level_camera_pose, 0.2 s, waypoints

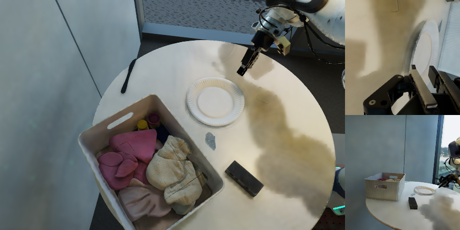R 276 798 615, -52 59 -62, -41 -81 -43, 28. Camera 865, 0 88 47, 100 0 0
R569699404448559438459419457028

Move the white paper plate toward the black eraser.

R566706406448556436464417457027
